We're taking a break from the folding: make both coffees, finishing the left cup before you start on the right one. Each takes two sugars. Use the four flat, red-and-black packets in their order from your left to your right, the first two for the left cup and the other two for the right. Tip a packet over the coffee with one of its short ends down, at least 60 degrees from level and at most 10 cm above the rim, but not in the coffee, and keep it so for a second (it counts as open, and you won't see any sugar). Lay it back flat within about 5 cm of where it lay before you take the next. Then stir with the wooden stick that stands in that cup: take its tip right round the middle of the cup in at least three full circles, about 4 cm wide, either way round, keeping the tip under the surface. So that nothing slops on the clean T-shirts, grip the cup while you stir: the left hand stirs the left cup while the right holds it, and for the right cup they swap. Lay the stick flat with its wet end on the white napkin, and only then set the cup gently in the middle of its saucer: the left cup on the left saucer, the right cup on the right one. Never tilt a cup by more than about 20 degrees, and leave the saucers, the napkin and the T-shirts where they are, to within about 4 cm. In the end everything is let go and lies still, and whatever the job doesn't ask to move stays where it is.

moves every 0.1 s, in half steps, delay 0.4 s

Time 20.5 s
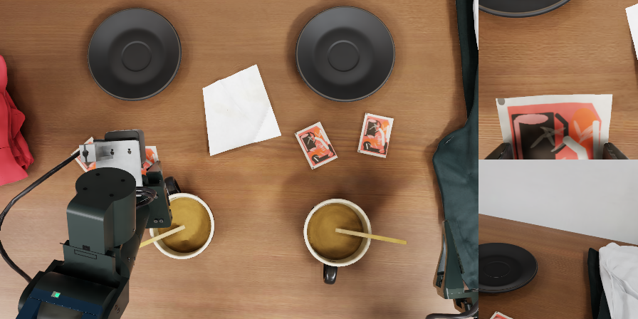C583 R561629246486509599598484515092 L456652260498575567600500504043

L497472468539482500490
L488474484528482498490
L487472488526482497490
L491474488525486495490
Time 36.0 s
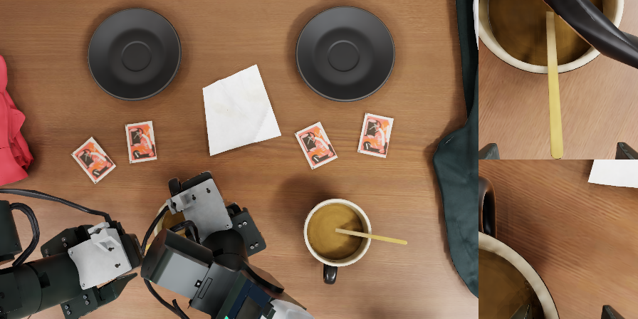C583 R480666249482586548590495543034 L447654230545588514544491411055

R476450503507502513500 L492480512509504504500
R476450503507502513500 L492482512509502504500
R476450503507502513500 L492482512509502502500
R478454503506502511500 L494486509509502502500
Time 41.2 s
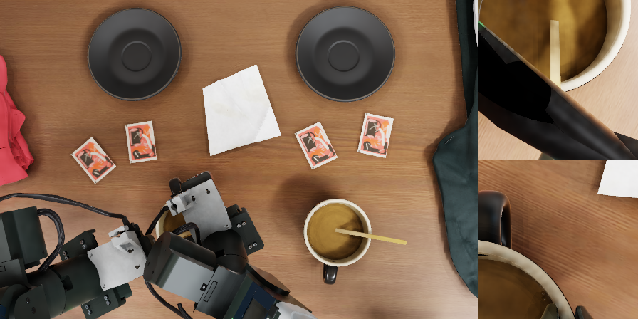C583 R477666249476583551590500543010 L452658229543589516546493412004

L504480507467458501496
L506480509465456501496
L506478511465456501496
L506480511465456501496
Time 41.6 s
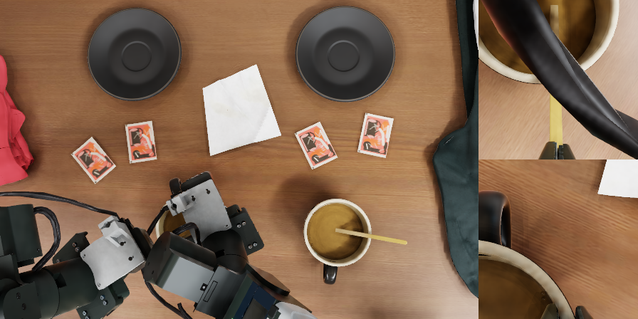C583 R477666250476583551590500543010 L452655228543590510558481421004

L507480513465456501496
L507482515465456501496
L509482514465456501496
L510482516465456501496
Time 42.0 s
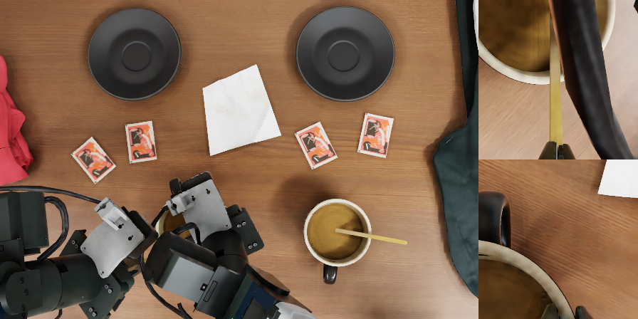C583 R477666250476583551590500543010 L454653228543590501571467438004

L512482518465456499496
L512482520467456499496
L514480519467456497496
L515480521467456497496
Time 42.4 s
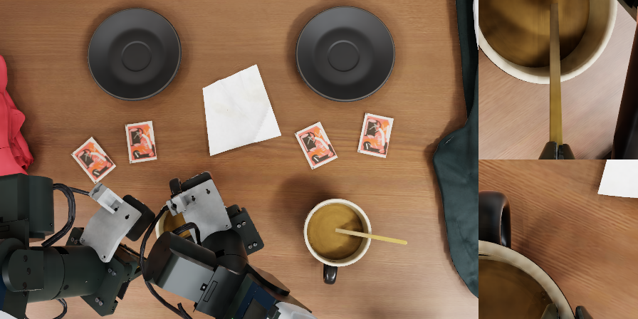C583 R477666250476583551590500543010 L456651228544589492581457460004

L515482523467458497496
L505484523482464504496
L497486523496470511496
L485484517502478520496
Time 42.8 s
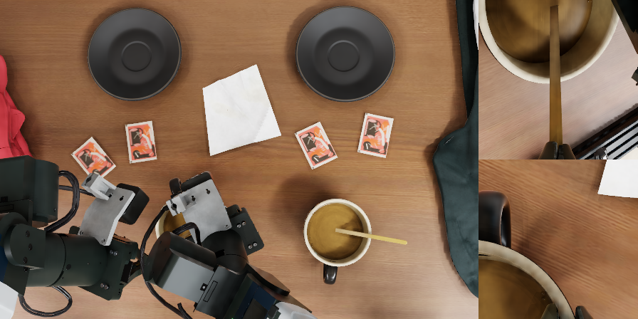C583 R477666250476583551590500543010 L458649229547587484586451489004

L477480509501484526496
L472480502494492528496
L473480498487496527496
L478482494482504520496
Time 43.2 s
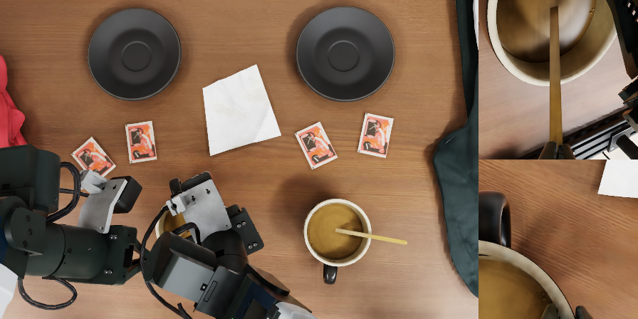C583 R477666250476583551590500543010 L458648230549586484587452505004

L484488493478508513496
L493496497482510500496
L502500500486514491496
L510502508496512482496
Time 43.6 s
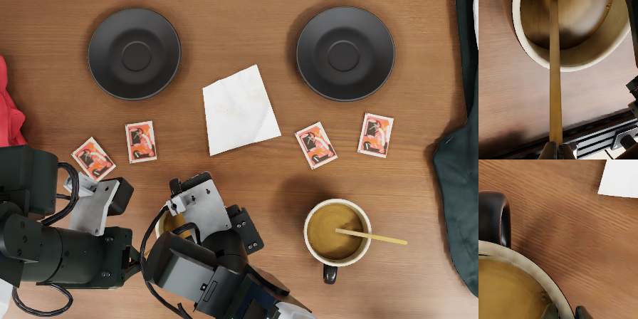C583 R477666250476583551590500543010 L456644229540589479592461510005

L517504513504508479496
L521506520514502479496
L519510523519496482496
L512510520518490490496
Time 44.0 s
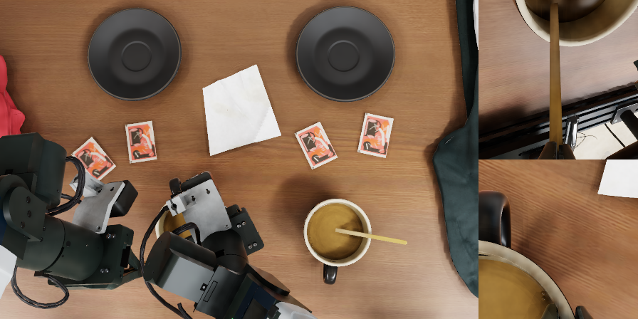C583 R477666250476583551590500543010 L456645227541586469591460510005

L506504517520486498496
L495496515518484508496
L486492509513482514496
L477492499503484522496
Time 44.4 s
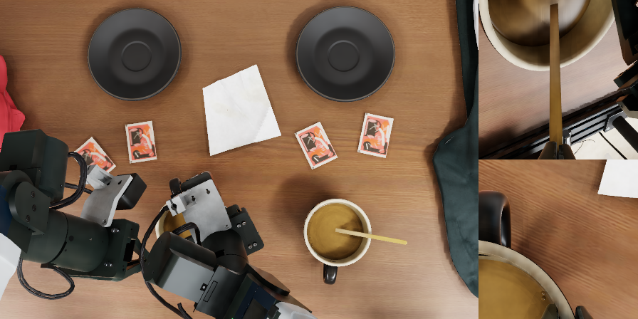C583 R477666250476583551590500543010 L459647231549584475587451505005

L472492492496486528496
L470492486485492528496
L472488481481498525496
L480486490481506514496
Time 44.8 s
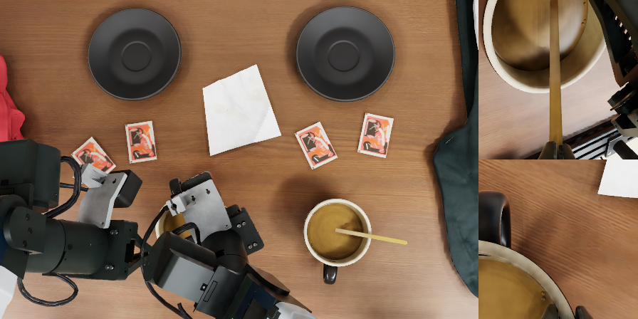C583 R477666250476583551590500543010 L459646233547587487588453505005

L487490495479510506496
L498498498483512495496
L505502503489514488496
L513504512500510482496
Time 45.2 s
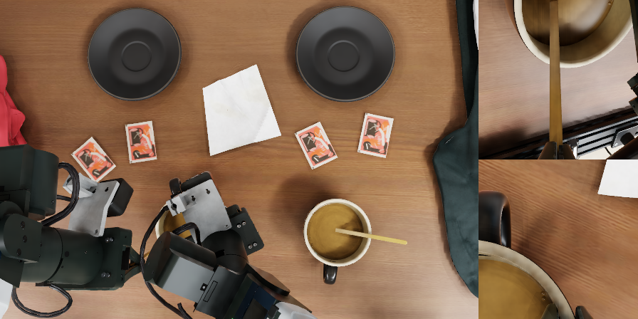C583 R477666250476583551590500543010 L456644228540589478592462511005

L519504514508508478496
L519506523516500480496
L517510525519494484496
L510508518519490494496
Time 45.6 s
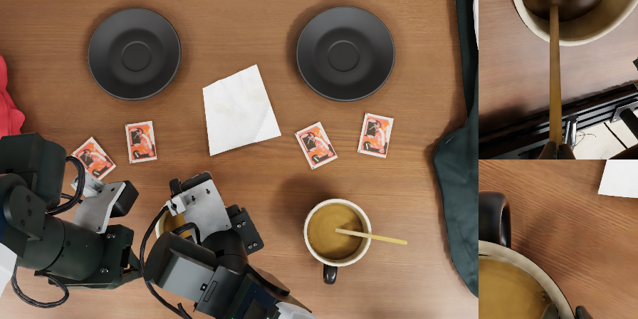C583 R477666250476583551590500543010 L456645227542585468591459510005

L503502516520486500496
L492494512517484511496
L483492506510482516496
L477492497499484523496
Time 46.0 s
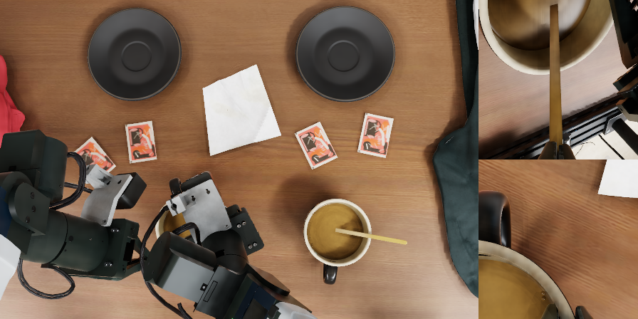C583 R477666250476583551590500543010 L459647231549584475587451505005

L471492490492488528496
L470492486483494526496
L474486485480500523496
L482486494480506512496
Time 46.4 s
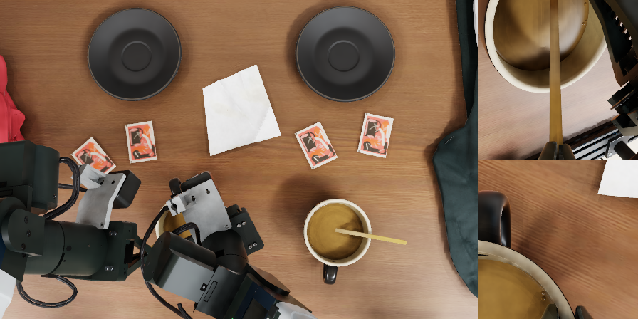C583 R477666250476583551590500543010 L458646232546588487589454505004

L489492496478510505496
L500500500484512493496
L507502505493514485496
L515504511504510481496
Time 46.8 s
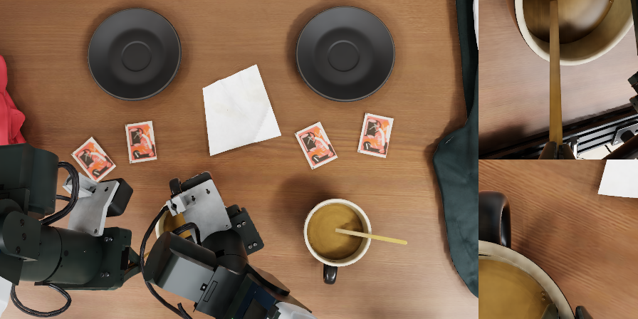C583 R477666250476583551590500543010 L456644228540589477592462511004

L520506518512506477496
L519508525519498482496
L517510521519492486496
L508506517518488496496
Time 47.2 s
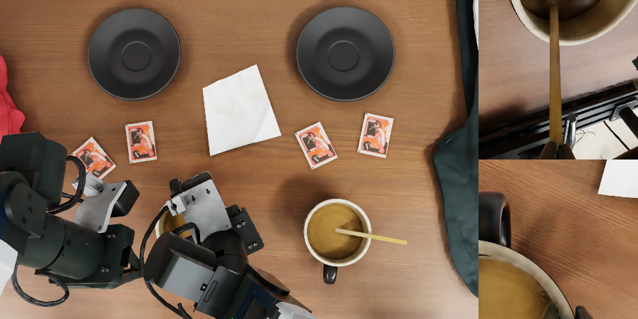C583 R477666250476583551590500543010 L457645227543584467590457509004

L499498516519484504496
L488494511513482514496
L480492502506482519496
L476494495497486523496
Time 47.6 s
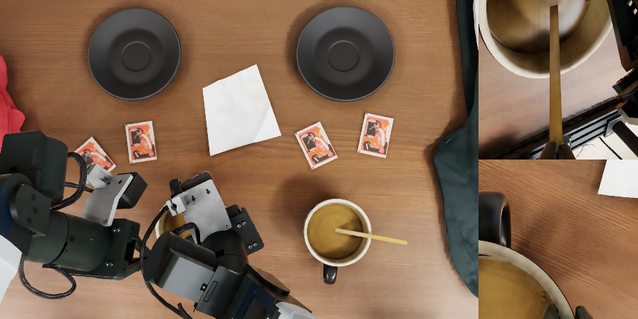C583 R477666250476583551590500543010 L459647231549584478587450504004

L474496491493490524496
L474496491490494522496
L480494494494496518496
L483488495491500516496
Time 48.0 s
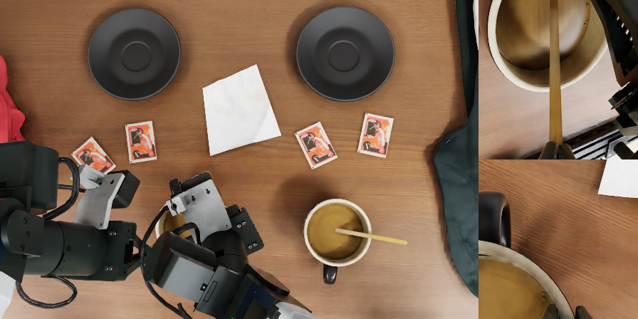C583 R477666250476583551590500543010 L458646232546588487589455506004

L484482493484504513496
L486486501488504513496
L488494509496504509496
L490496510500502508496
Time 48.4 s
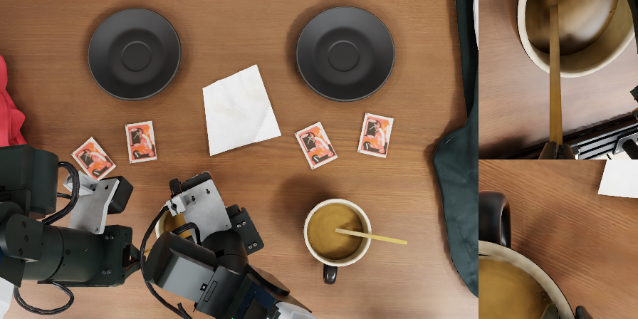C583 R477666250476583551590500543010 L456646230541590483591461510004

L491496508500502508496
L491496508499500506496
L493496508499500506496
L495496507
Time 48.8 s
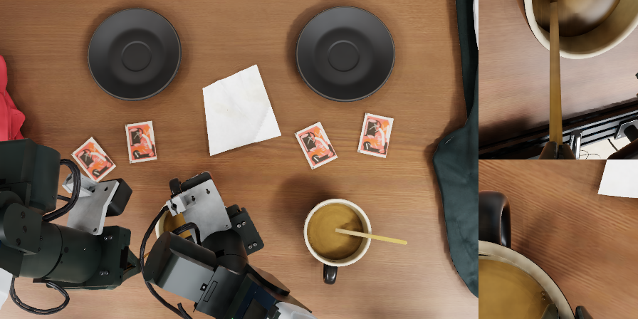C583 R477666250476583551590500543010 L455644228538589477592464511004

L497498505
hold
hold
hold
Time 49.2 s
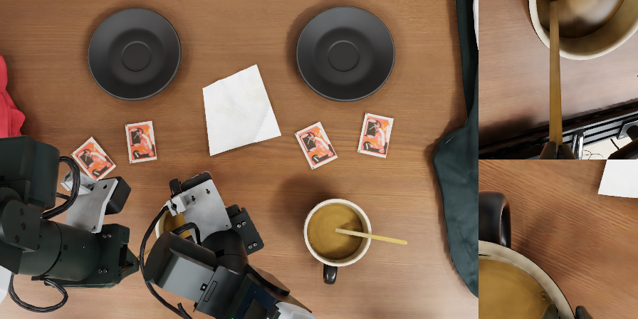C583 R477666250476583551590500543010 L454644229536590477593465510004

hold
R500500500500500500525 L505480497506504499496
R500498500500500500525 L509458496512506498496
R500498500500500500518 L511446492525512495496
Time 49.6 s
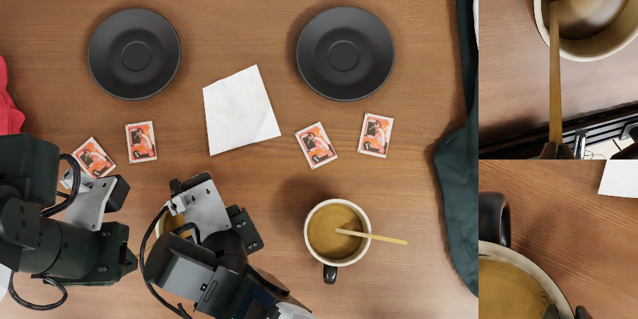C583 R477666250476583551590500543010 L454644230535591476594466511004

L508442490537516490496
R500480502503502505500 L507446484542522487496
R500462502506502511500 L507450484546526484496
R511442506507502513500 L507464492546528484496
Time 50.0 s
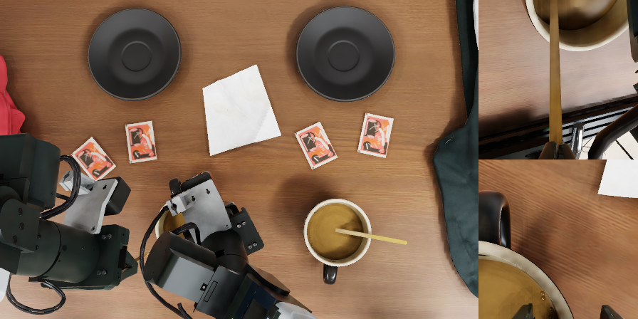C583 R477666250476583551590500543034 L455640229535591478594466508004

R517420513505502515500 L508476500544528485496
R534410524501504512500 L512494516538528484496
R549418527495504505500 L514508528536526484496
R537436523493500504500 L513514524526522486496
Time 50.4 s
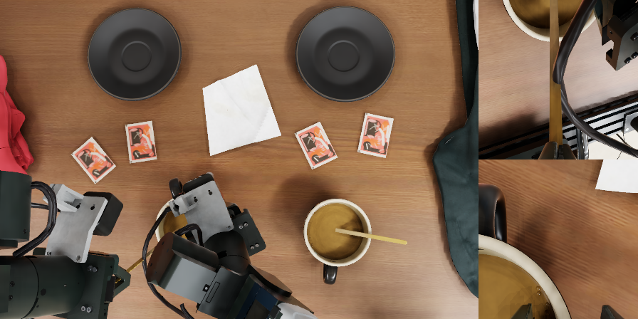C583 R479665249476583551590500543034 L455631226537593495592463490004

R532434526493498504500 L515520534524520487496
R533424530493498504500 L518524547528520486496
R528416535495498507500 L518526545523518485496
R529410539496498509500 L520530545519518486496
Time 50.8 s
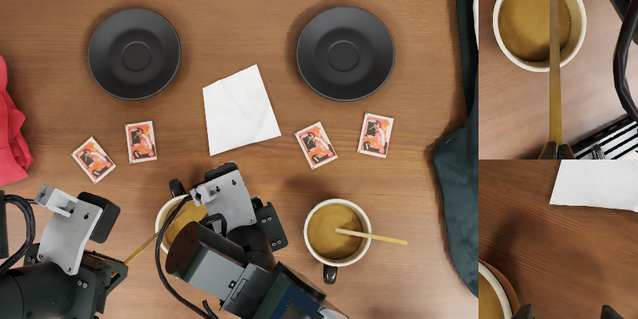C583 R489656252479584550593501538034 L455631230541591508589463472004

R534416538493496508500 L521530551523520485496
R532424536495496507500 L520528547521520485496
R537430539495496507500 L522530545519520486496
R543438538495496505500 L523530550523522485496
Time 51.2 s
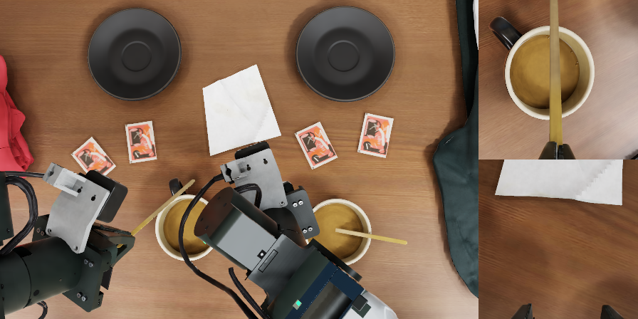C583 R497652255484589543594499535034 L456633239544588517585465461004

R538444537497496505500 L519530543519520486496
R541454538497494505500 L521530541519520486496
R545464540495494505500 L522530546523522485496
R545472538495496503500 L521528543521520485496
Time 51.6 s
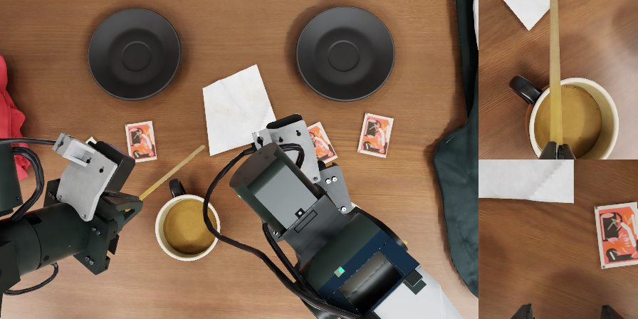C583 R509646261489593535595499532034 L458637252549583527580469449004

R547480539494496501500 L522530538519522486496
R547490541492494500500 L523530542524522487496
R547498539490494500500 L521528541522520487496
R523496530494492501500 L523536540524522487496
